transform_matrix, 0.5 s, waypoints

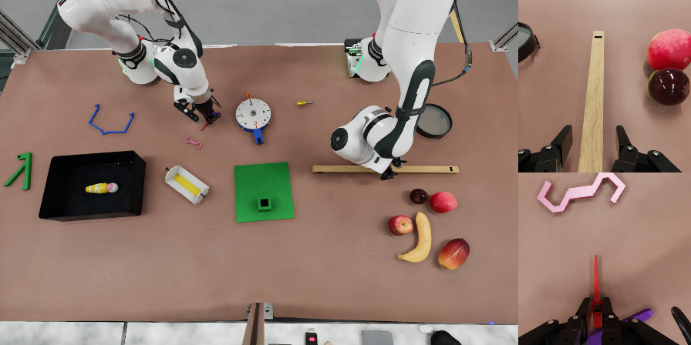R 247 -205 15, -1 0 -100, -61 -79 1, 16. L 486 525 50, 1 77 -64, 100 -2 0, 51. Camera 819 26 939, -33 -2 -94, 0 100 -2
right matrix: 0.791 -0.611 -0.009 0.247 -0.611 -0.791 -0.004 -0.205 -0.004 0.009 -1.000 0.015; gripper: 0.016
left matrix: 0.010 1.000 0.012 0.486 0.642 -0.016 0.766 0.525 0.766 0.000 -0.642 0.050; gripper: 0.051

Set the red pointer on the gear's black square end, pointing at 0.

right matrix: 0.791 -0.612 -0.007 0.246 -0.612 -0.791 -0.008 -0.192 0.000 0.011 -1.000 0.059; gripper: 0.000
left matrix: 0.013 1.000 0.008 0.485 0.644 -0.014 0.765 0.525 0.765 -0.004 -0.644 0.051; gripper: 0.050
